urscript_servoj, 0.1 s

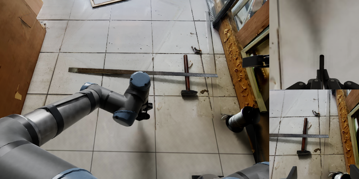R joints -71 -54 -112 -77 80 16, 378 -362 434, 49 -1 -87, 1 -100 1, 88. L joints -113 -100 -126 -44 90 157, 356 9 48, 0 0 -100, 0 100 0, 7. Camera 41 18 892, 46 1 -89, 2 -100 -1
servoj([-1.2382, -0.9345, -1.9498, -1.3447, 1.4037, 0.2777]) # right
rq_move(0) # right
servoj([-1.9717, -1.7383, -2.2035, -0.7676, 1.5723, 2.7323]) # left
rq_move(233) # left

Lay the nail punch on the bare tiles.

servoj([-1.9753, -1.7365, -2.2057, -0.7674, 1.5722, 2.7316]) # left
rq_move(255) # left
